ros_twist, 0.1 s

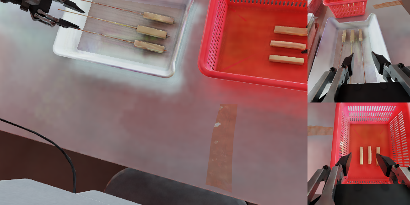R 480 -266 154, -1 52 -85, 100 4 1, 59. L 457 300 132, -1 -73 -68, -100 2 -1, 40. Camera 184 -164 845, 13 27 -95, 24 -94 -24

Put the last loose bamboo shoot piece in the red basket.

right_twist: {linear: {x: -0.019, y: -0.008, z: -0.001}, angular: {x: 0.00, y: 0.00, z: 0.00}}
right_gripper: {position: 0.060}
left_twist: {linear: {x: 0.000, y: 0.000, z: 0.000}, angular: {x: 0.00, y: 0.00, z: 0.00}}
left_gripper: {position: 0.040}
